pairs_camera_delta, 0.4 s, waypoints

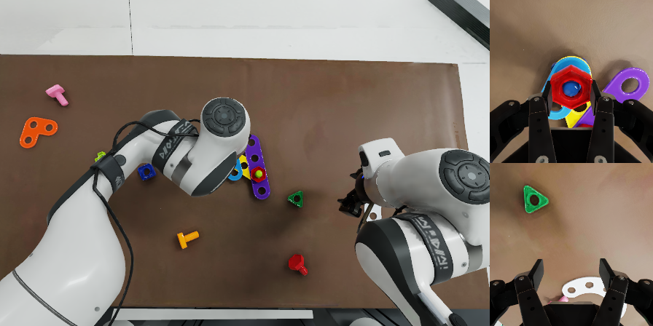R 272 70 632, -2 16 99, 51 -85 15, 74. L -43 -23 716, -3 14 99, 72 -68 12, 44. Camera 760, 2 -15 -99

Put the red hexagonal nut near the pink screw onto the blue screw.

R: rotation rx=+0.1 ry=+0.0 rz=+0.0 grip=+1 | L: position x=-1 y=+0 z=+4 rotation rx=-2.1 ry=+9.0 rz=+58.3 grip=-40
